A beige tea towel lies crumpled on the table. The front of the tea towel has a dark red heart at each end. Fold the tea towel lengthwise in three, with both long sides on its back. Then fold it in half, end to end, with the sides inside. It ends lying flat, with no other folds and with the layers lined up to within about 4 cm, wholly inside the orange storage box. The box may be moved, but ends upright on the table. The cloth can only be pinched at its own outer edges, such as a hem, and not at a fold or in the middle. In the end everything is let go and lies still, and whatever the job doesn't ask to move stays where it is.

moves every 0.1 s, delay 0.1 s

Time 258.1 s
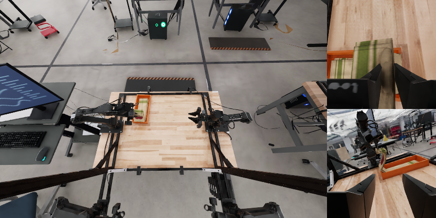C565 R547706330401500516516527595036 L439714335555582517495523403014

L502507530488500501490
L502507529488501500490
L503510526488501500490
L502515529487500500490
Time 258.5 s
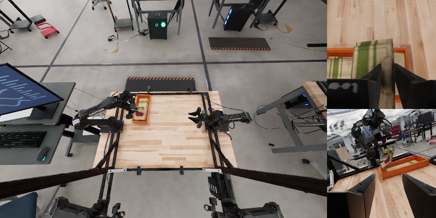C565 R547706330401500516516527595036 L440717346555583503496507400014

L502516529487500501490
L502517529488501500490
L502519529488500500490
L502519528488500500490
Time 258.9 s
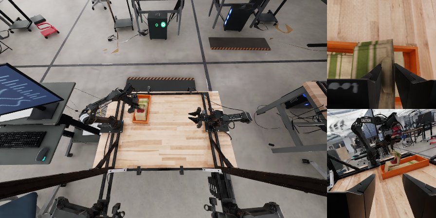C565 R547706330401500516516527595036 L440724358554583488496488401014

L502519528487500501490
L502520528486501501490
L502517523488500500490
L502514521488500500490
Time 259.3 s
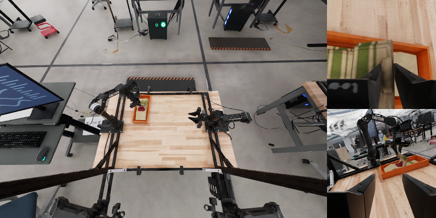C565 R547706330401500516516527595036 L440732369554580473496470405014

L501512520488500500490
L501510518489500500490
L501506510493500500490
L501504509494501500490
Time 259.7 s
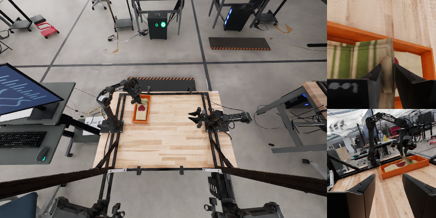C565 R547706330401500516516527595036 L441737376554575461497456410014

L501503509493501501490
L501503509493500500490
L501503507495500500490
L501502506496500500490
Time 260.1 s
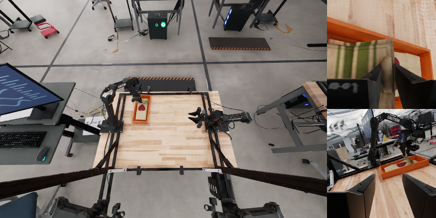C565 R547706330401500516516527595036 L441738380554571454497448415014

L500501505496500500490
L500501505496500500490
L501501505497500500490
L501501505497500500490
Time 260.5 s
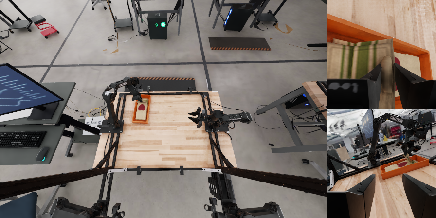C565 R547706330401500516516527595036 L441739382553569451497444417014

L500501504
L500500502
hold
hold
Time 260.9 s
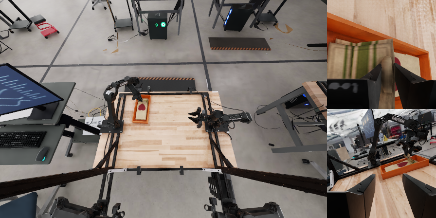C565 R547706330401500516516527595036 L441739382553568450497442418014

hold
hold
hold
hold
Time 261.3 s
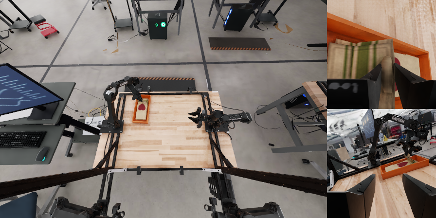C565 R547706330401500516516527595036 L441739383553568450497442418014

hold
hold
L500501500499500500514
hold
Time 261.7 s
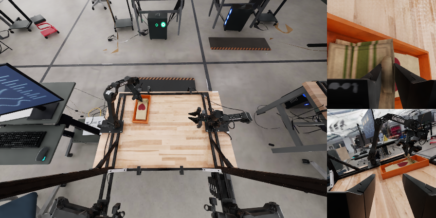C565 R547706330401500516516527595036 L441739383553568450497442419015

L500500500500500500496
L500500500500500500488
L500500500500500500492
hold
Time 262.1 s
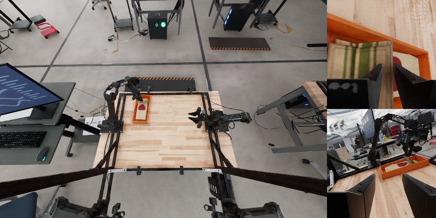C565 R547706330401500516516527595036 L441739383553568449496442419014

hold
hold
L500500500501500500526
L500500500502500500526
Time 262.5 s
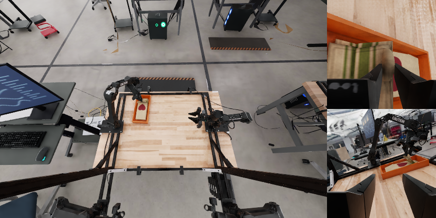C565 R547706330401500516516527595036 L441739382553568449496442419018

L500501498508500500536
L500501496515500500523
L501502497519500499529
L501503499521500499518
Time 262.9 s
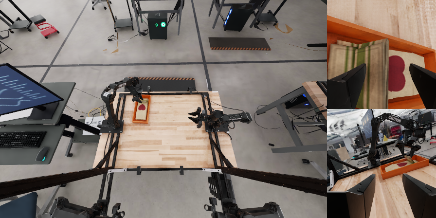C565 R547706330401500516516527595036 L441739381553575461496456410066

L500505501521500499510
L500507504521500499500
L501507514517500499500
L501506523514500499500
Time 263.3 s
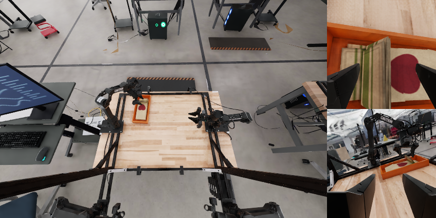C565 R547706330401500516516527595036 L442742383554582480495480402075

L502497531508500499500
L503490534504500500500
L502489530
L501473513
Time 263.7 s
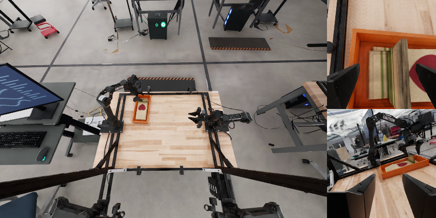C565 R547706330401500516516527595036 L442740394555583488496489401075

L500454502
L500454496
L500466493
L500484495
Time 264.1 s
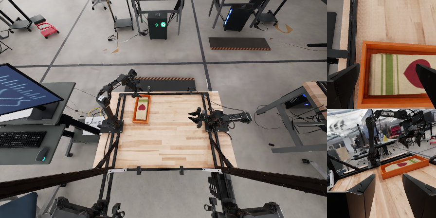C565 R547706330401500516516527595036 L442726395554583488495489401075

L501494498
hold
hold
hold
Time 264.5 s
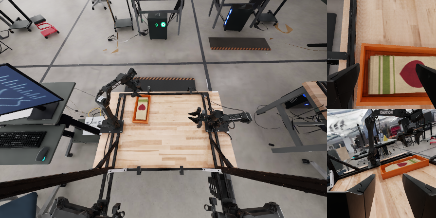C565 R547706330401500516516527595036 L442723395554583488495489401075

hold
hold
hold
hold
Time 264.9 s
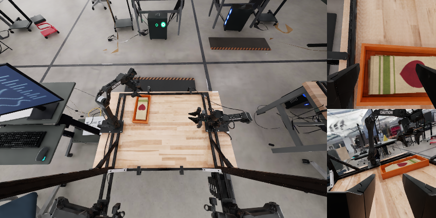C565 R547706330401500516516527595036 L442723395554583489495489401075

hold
hold
hold
hold
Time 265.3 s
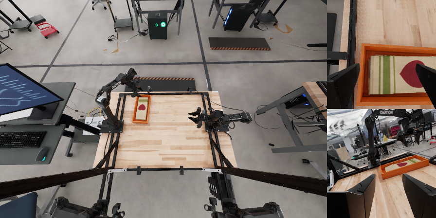C565 R547706330401500516516527595036 L442723395554583489495489401075

hold
hold
hold
hold
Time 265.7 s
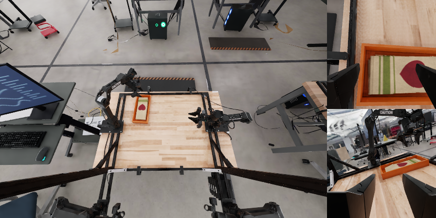C565 R547706330401500516516527595036 L442723395554583489495489401075

done
